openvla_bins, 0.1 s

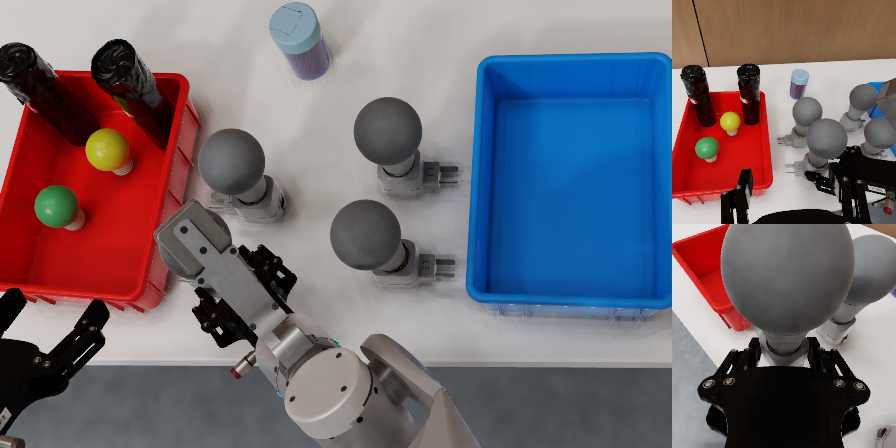R -99 48 873, -42 -32 85, 72 -69 10, 45. L -217 65 736, 34 -67 66, 92 8 -39, 72. Camera 870, -21 -35 -91

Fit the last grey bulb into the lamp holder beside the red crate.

129 129 135 128 128 127 0 120 128 130 129 124 130 255
